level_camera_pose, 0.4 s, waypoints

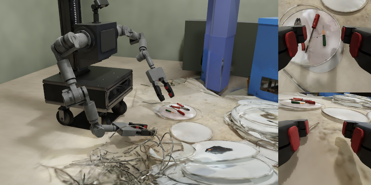R 81 918 1689, 84 28 46, 50 -8 -86, 106. L 249 806 2077, 42 79 -45, -76 3 -65, 106. Camera 952, 0 34 94, 100 0 0
R520729672584528546550492414106 L562701769542579455424503435106

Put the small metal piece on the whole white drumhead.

R519730672584529546551491414106 L562701768542578454424503435106
